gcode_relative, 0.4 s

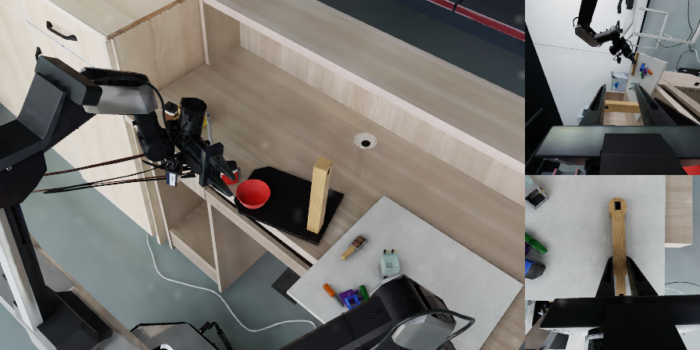R 385 -511 28, 70 2 -72, 2 -100 0, 20. L 358 -21 207, -20 -98 -2, -15 6 -99, 45. Camera -151 -547 1073, 50 43 -75, 65 -76 0

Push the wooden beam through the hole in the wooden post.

T1 G91 G1 X-5.9 Y33.1 Z40.7 A0.9 B0.6 C6.2 S0.0
T2 G91 G1 X-1.1 Y-3.5 Z-0.6 A0.0 B0.0 C0.0 S44.6
